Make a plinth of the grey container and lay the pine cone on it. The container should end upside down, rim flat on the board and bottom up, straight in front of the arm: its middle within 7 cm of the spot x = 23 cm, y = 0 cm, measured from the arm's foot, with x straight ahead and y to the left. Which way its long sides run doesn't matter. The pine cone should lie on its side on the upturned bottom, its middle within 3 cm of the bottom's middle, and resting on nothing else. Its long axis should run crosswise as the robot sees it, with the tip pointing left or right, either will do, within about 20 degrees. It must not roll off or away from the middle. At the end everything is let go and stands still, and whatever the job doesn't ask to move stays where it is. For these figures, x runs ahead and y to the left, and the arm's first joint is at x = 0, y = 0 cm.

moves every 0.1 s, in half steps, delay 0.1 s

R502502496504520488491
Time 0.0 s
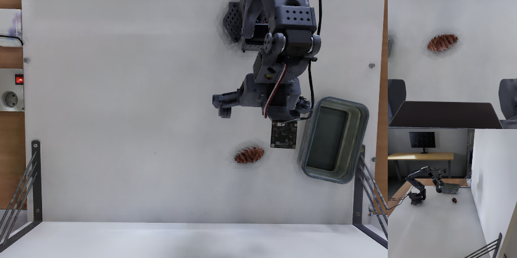C594 R528628247495585447400498507099

R502502494508540476491
R506504474516558466477
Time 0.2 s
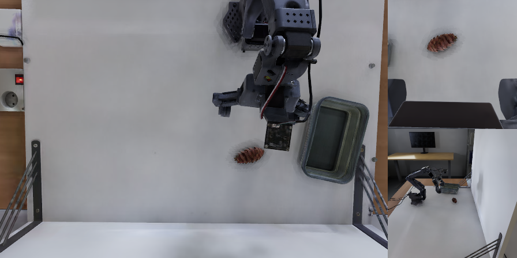C594 R528628246495586449402504517098

R510506454522572462479
R512522446528574464472
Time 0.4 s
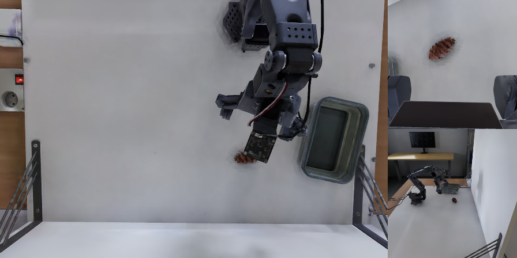C594 R528628242495589454411516542088

R516532444528574468479
R516540452526566476487
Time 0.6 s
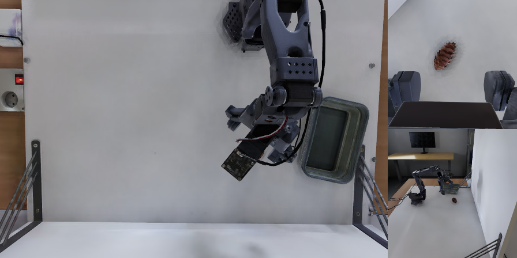C594 R529631236496593464429523567073

R514544460522560482494
R510540474518548488500
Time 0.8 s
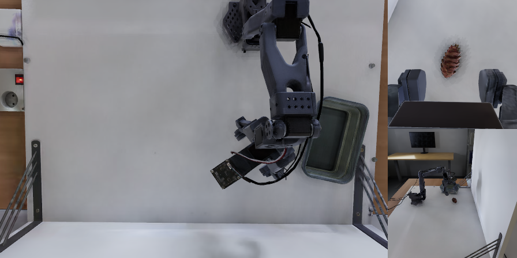C594 R530635231496596472450522584065

R506534484514536492500
R502518494508518496500
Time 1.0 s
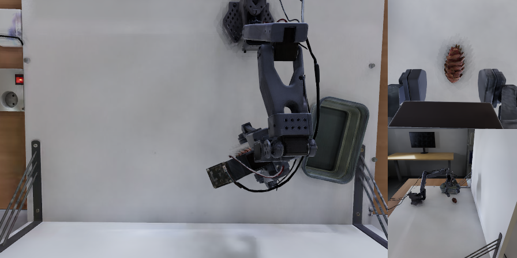C594 R531639228497597478466520592064

R502506500
R502498502
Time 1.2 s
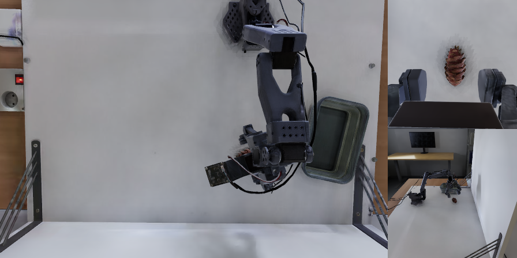C594 R531641227497598480470518594064

R502498504
R502498504
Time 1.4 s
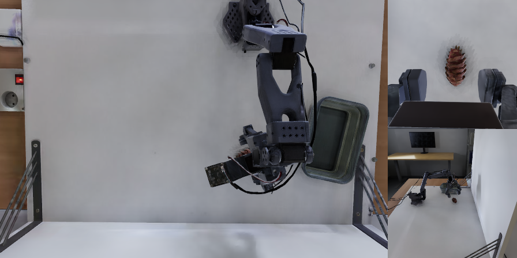C594 R531641227497598480470518594064

R502498502
hold
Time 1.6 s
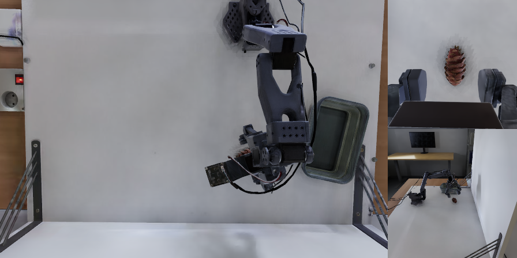C594 R531641228497598480470518594064

hold
hold
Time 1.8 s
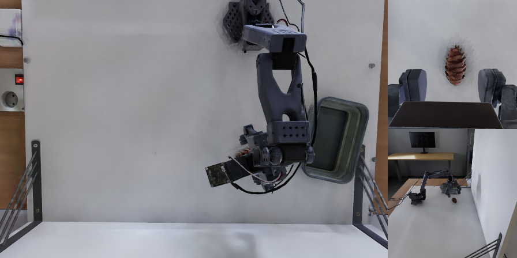C594 R531640227497598480470518594064

hold
R500520500504500500500
R500540498508500500500
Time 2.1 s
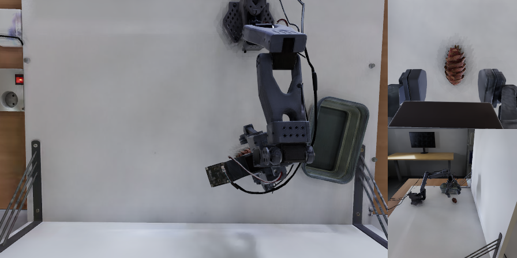C594 R531641228497598481470518594064

R500546496508502500500
R500548498512502500500
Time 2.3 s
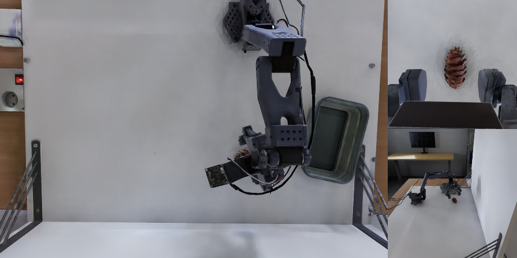C594 R531644227497598483470515594064

R498534498508500500493
R500526500506500500493
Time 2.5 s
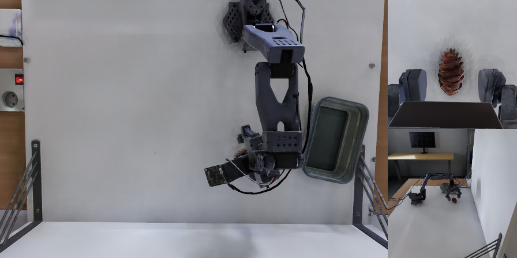C594 R531650228497599489471510595063

R500510496500500500460
R498504496500500500460
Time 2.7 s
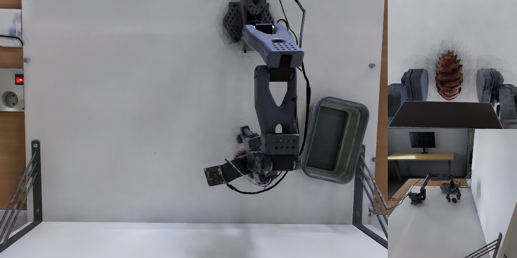C594 R531652228496599491471508595056

R500500496498500500462
R500500498498500500477
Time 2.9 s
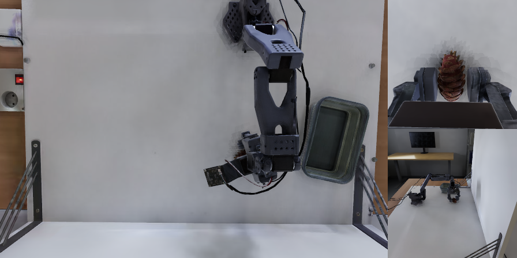C594 R531652227497599490471508595035

R500500498498500500481
R500500498498500500481
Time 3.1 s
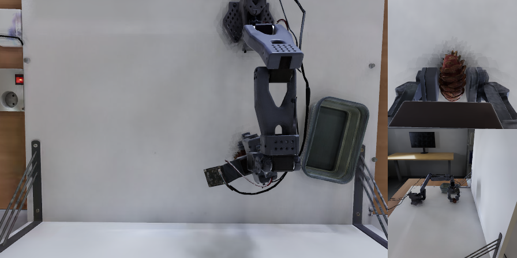C594 R531652227497599490471509595033

R500500498500500500481
hold
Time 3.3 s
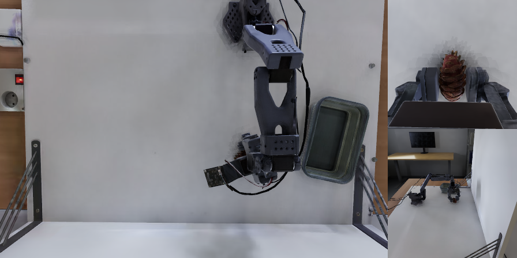C594 R531652227497599489471509595033

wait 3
R490474500494508500490
R480450500486514500490
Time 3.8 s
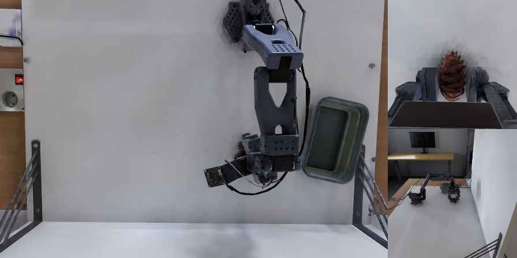C594 R531651227497599489471509595033

R442444504484534498490
R406450511486556498490
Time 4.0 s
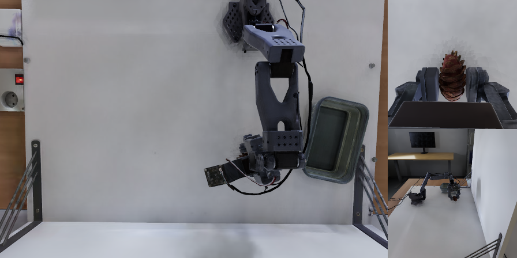C594 R529646226496598483476516596033

R386472525492566498490
R386484531494564498490
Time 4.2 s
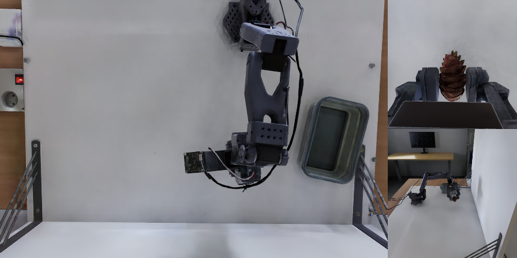C594 R519642228493598480497520598033

R388498541498564498490
R390506547498566496490
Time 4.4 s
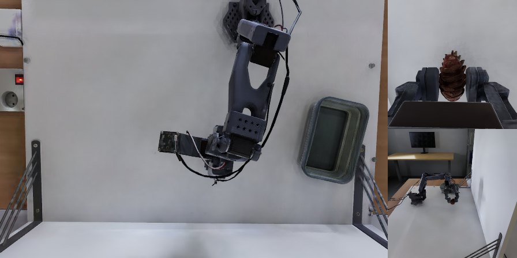C594 R508641231490598481519521596033

R404514551498560496490
R416518551498554498490
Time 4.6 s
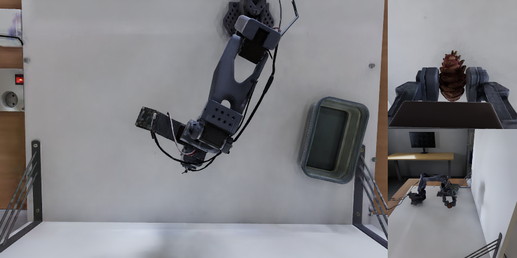C594 R498642236487598483540521589033

R438528544500544496490
R452534534498536498490
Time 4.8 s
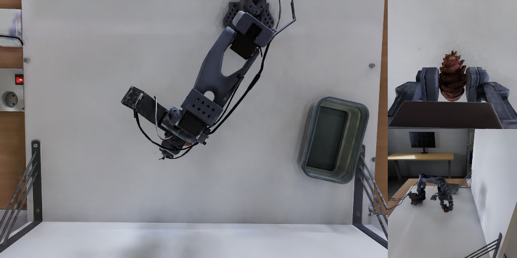C594 R490644240485598485556521580033

R474532520498518500490
R490528512500506500490
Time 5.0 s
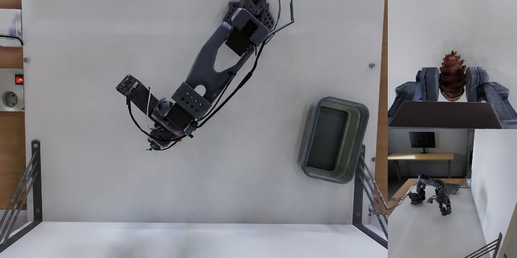C594 R486647242484598485563522574033

R496518504
R498514506
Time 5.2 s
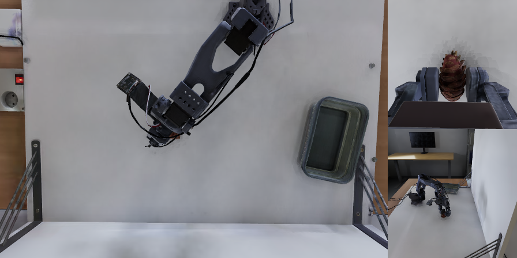C594 R486650243484598485564522573033

R498508504
R498504504
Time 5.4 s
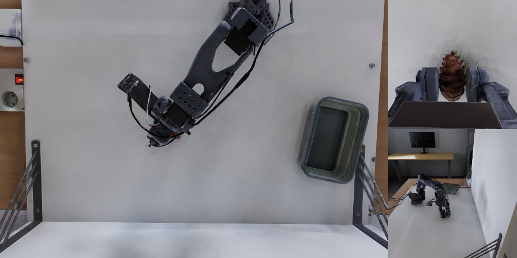C594 R486651243484598485564522573033

R496500502
R496500502
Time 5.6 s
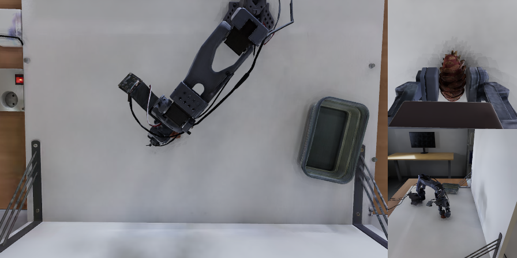C594 R486651243484598485564522574033

R496500504
R496498502
hold
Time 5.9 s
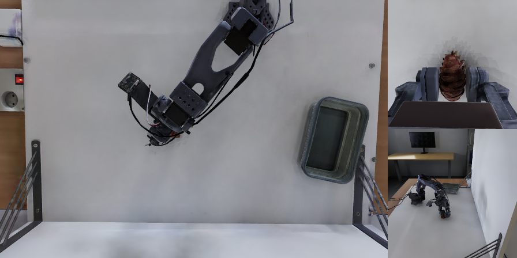C594 R486651243484598485565522573033

hold
hold
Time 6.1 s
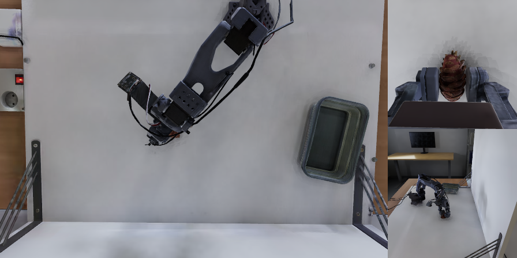C594 R485651244484598485565522573033

R498498500500500500514
R500496500502500500510
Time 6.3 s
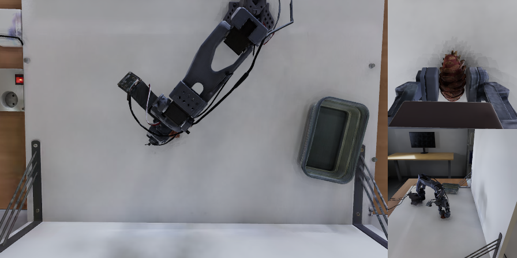C594 R485651244484598485565522573034

R500492500502500498521
R500488500500500500517
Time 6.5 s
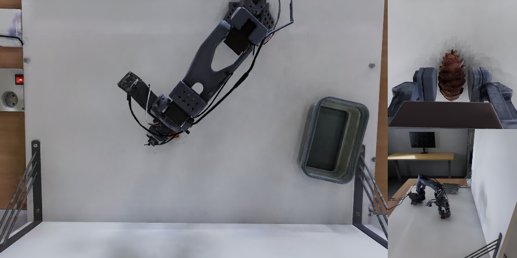C594 R485651244484598486565521573041

R504468506496500504518
R510448512492500506512
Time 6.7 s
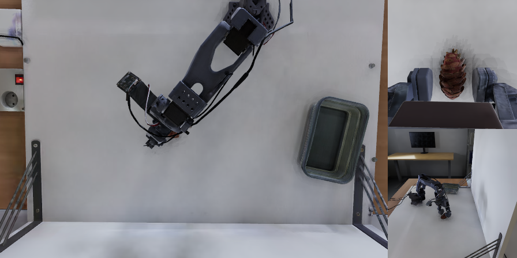C594 R485650244484598485565522573052

R524432526484502514520
R536430542482502516517
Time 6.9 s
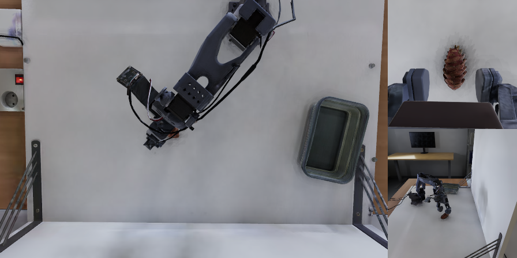C594 R487643245481596482564527572060

R546446554482500516525
R550464558480500518520
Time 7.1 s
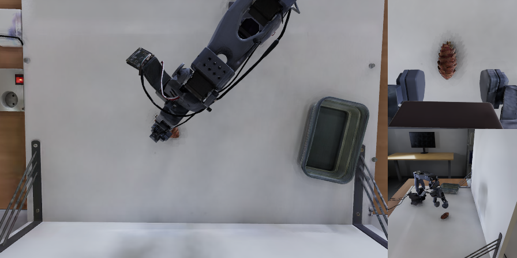C594 R491637250475594475562535570071

R532484536490500510514
R508492508496500504507
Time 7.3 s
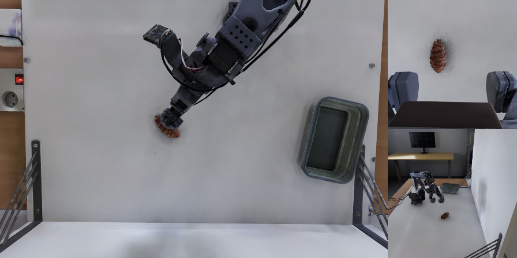C594 R496634255471591470561542568083

hold
hold
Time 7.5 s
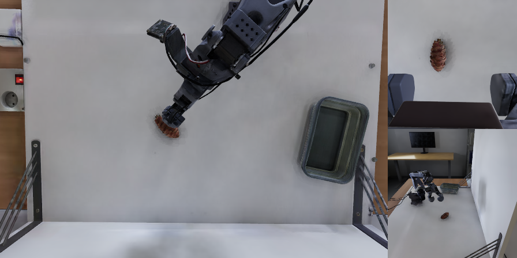C594 R496634256470590469560543567087

hold
hold
hold
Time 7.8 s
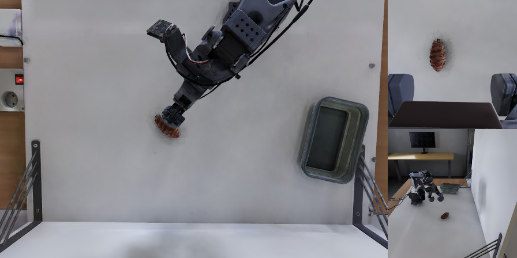C594 R496634256470590470560543567088

hold
R512500492494514492495
R522500482488530484495
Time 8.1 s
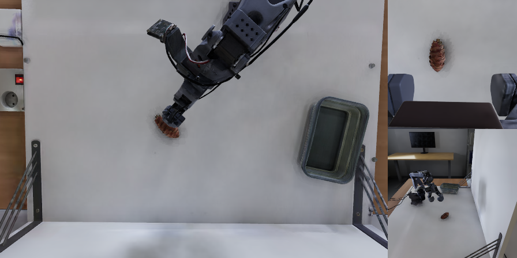C594 R496634256470591470563542565087

R546494460484534476488
R570492440484530470490
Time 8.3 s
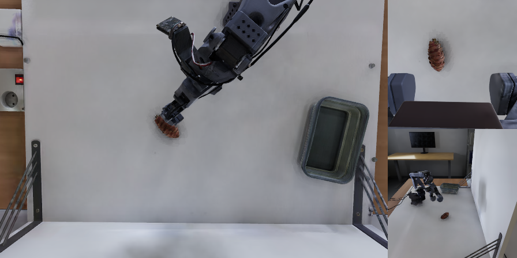C594 R499634254473591469576540552084

R588492435490524468485
R598496441494520468489
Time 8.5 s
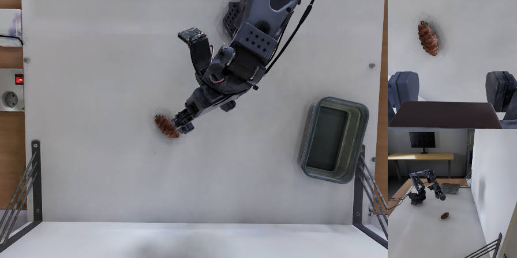C594 R506633248479592467586533538078

R606496449498518470487
R610496459500518472490
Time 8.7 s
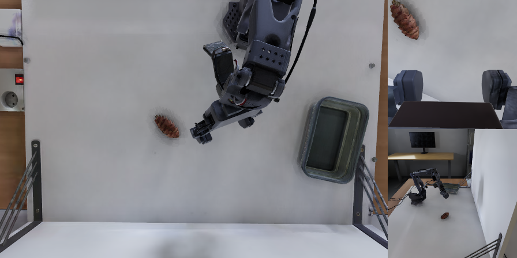C594 R516632242487593466593523528071

R612500473504518474489
R614502485506518476492
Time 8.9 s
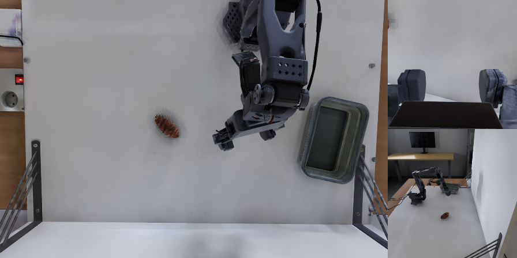C594 R527632238494594467597512519065

R616504497508520476494
R616506507510522478500
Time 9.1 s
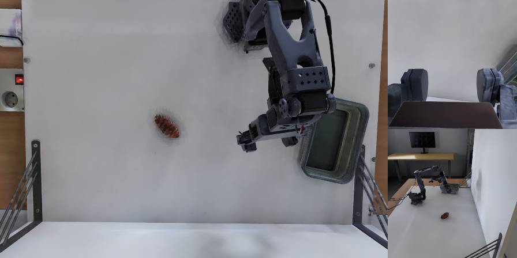C594 R538632237501595469600502509060

R600510515512524482500
R586512519512526484500
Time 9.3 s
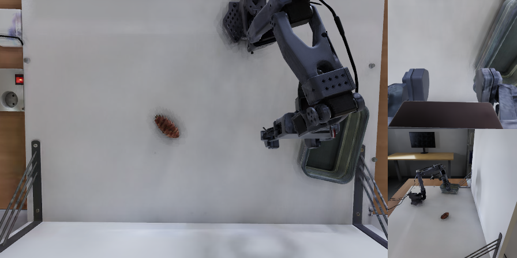C594 R549633238506596472600494498058

R556512516508524488500
R534512512506522492500
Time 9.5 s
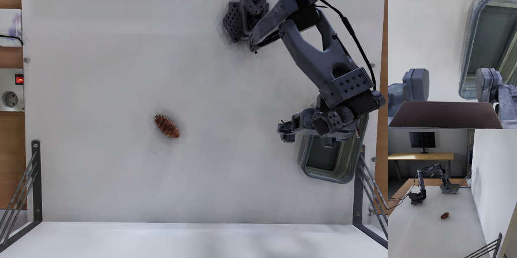C594 R556634240508597475598488486058

R518508506504512496500
R510504502
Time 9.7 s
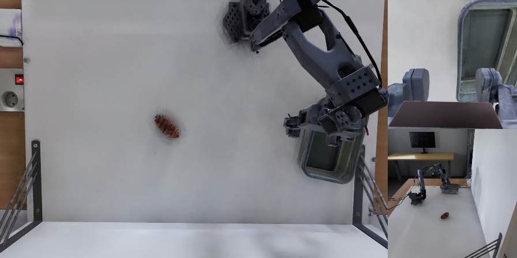C594 R558635241508597477597486478058

R506502500
R506500500
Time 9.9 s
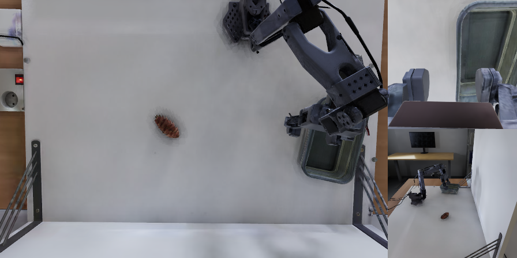C594 R559635241508597478597487478058

R504500500
R504500500
hold
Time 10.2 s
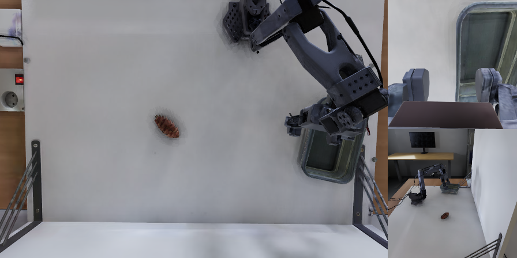C594 R559635241508597478597487478058

hold
hold
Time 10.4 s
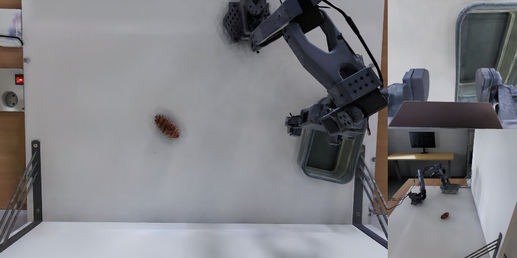C594 R559635241508597478597487478058

hold
R502522494
R506544488
R502554494
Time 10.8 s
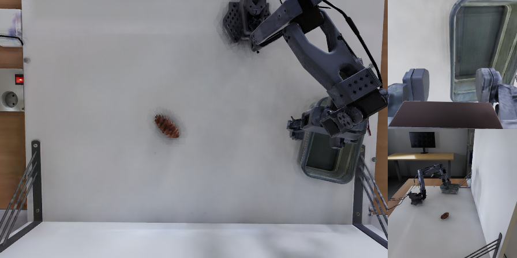C594 R561637239510596474596484479058

R500550498
R498538498504500502491
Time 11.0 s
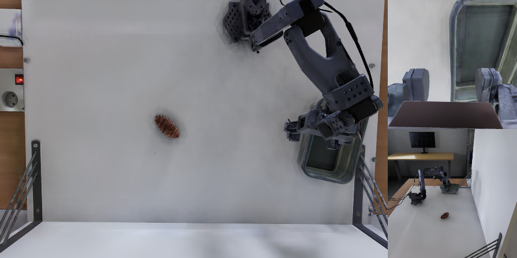C594 R561642238510596475597484479058

R498530500504500502491
R498516502502500502460
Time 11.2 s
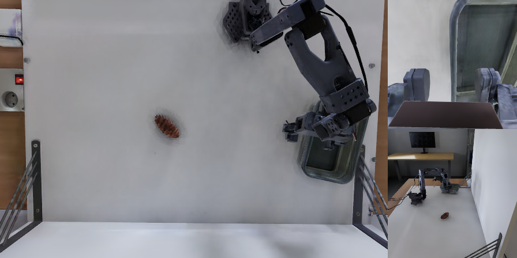C594 R561645237510596475597485479055

R496506504502502502460
R498504502502502500460
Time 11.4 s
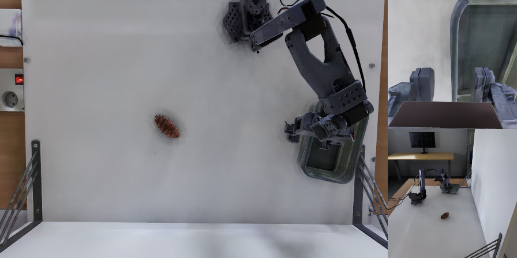C594 R561646237510596476597485479037

R498502502502500500471
R498502502502500500484
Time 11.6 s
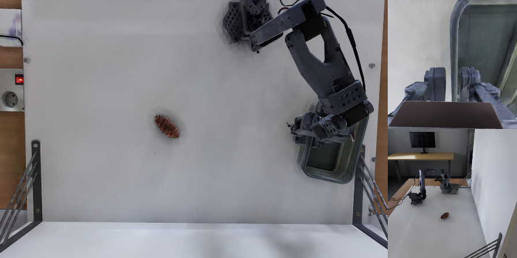C594 R561646237510596475596485479012

R496504502502500502495
R496504504502500502495
